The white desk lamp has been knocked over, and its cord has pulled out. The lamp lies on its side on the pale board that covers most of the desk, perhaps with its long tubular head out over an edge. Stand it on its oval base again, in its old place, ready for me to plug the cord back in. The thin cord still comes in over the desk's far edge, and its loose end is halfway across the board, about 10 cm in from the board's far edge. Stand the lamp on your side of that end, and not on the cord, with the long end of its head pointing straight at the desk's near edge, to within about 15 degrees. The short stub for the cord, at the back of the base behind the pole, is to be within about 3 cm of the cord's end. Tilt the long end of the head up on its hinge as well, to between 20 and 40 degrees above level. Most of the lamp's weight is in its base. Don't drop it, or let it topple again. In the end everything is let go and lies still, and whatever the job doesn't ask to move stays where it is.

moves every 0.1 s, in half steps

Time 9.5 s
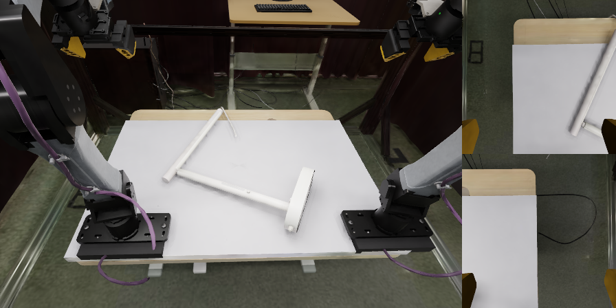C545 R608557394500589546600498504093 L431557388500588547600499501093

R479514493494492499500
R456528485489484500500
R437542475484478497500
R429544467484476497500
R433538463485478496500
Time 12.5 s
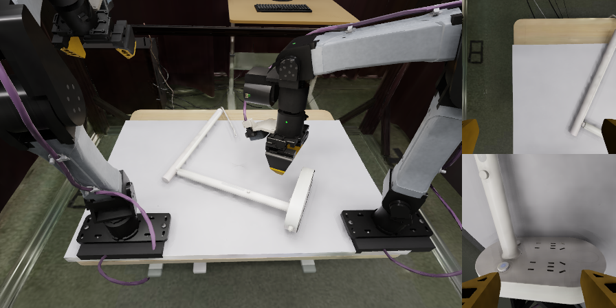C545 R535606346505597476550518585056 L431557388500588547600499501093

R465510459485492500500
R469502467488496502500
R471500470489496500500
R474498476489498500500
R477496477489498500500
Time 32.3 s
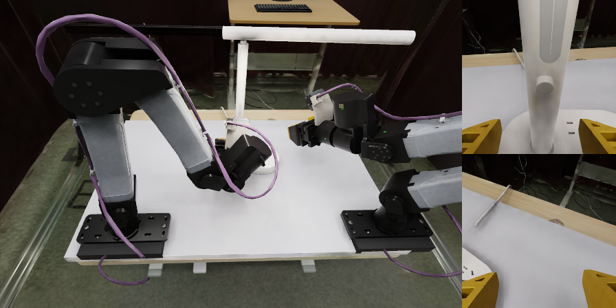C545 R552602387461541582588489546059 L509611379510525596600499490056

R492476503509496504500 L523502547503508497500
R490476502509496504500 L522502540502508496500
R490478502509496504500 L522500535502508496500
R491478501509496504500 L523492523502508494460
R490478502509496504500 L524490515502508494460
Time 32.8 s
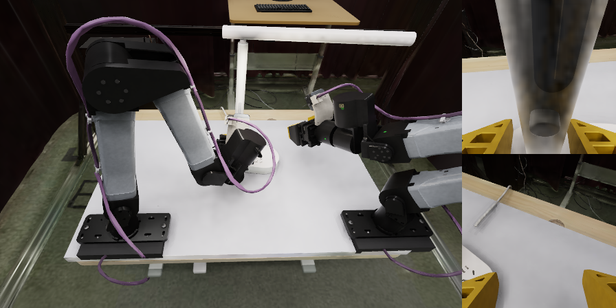C545 R552602387461541583588490546059 L510613385511525596599500489030

R490478502509496504500 L520492509502506496462
R491478501510496502500 L518492508502504496479
R491478501510496502500 L518492510502504496479
R491480501509496504500 L518492510502504496479
R492480503509496504500 L518492508
R492480503509496504500 L518492508502504496490
R491480501507496503500 L517492507
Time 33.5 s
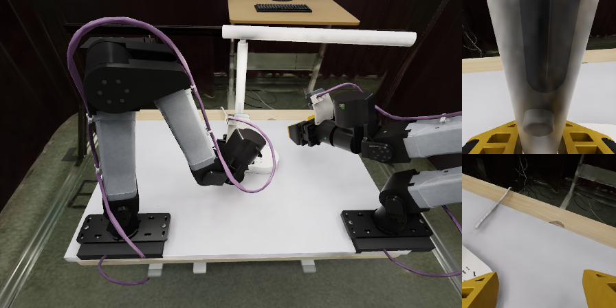C545 R552602387461540583588490547059 L510613385511525596599500488021

R491482501508496501500 L516492509
R491482501508496501500 L515466504504500486490
R493482501508496501500 L514440502508496477490
R493482501508498501500 L516420503511504470490
R493482501507498503500 L517400507517510461490
R493482501507496503500 L522396509522524459490
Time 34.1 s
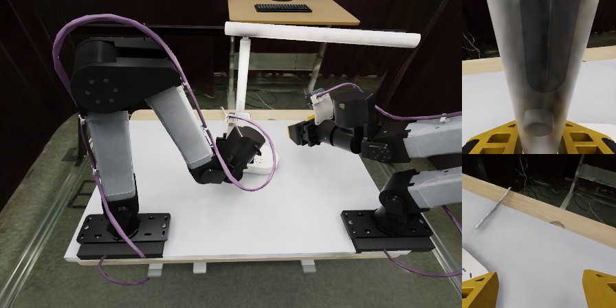C545 R552602387461540583588489547059 L510612384515526595599501484021

R493482501507496503500 L525396508524536458490
R493482501507496503500 L528400512526544459490
R493482501508498501500 L534398512529552458490
R471466486510484507493 L542400509531556459490
R453452469510472511493 L546404505531562463490
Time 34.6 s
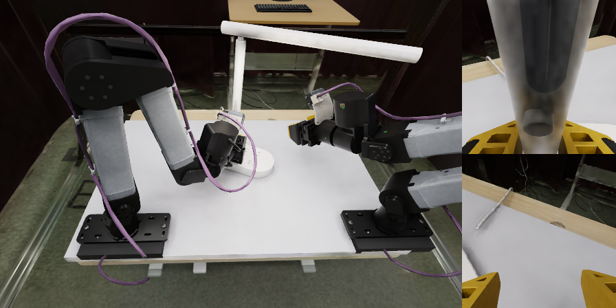C545 R551601386459539582587490548055 L509613385537527589592501461021

R438440456512462514488 L548404501534564467490
R433438449510458513492 L549406497532566470490
R434442446508456512488 L548404495534568471490
R435440444508456512492 L548404490534570476490
R438438441508456512488 L550398491536572476490
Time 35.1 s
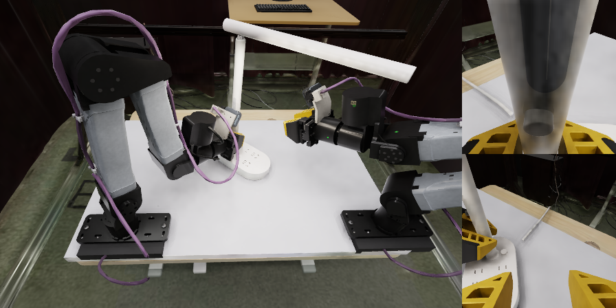C545 R541592377437531571574496567036 L510613387562526574576501435021

R439436439508454512492 L552394490535574478490
R440434437510454513488 L550394489535574480490
R443434434510454513492 L550392489533576484490
R445432431510454513488 L547404487530576485490
R448428430509454515492 L541416485528576486490
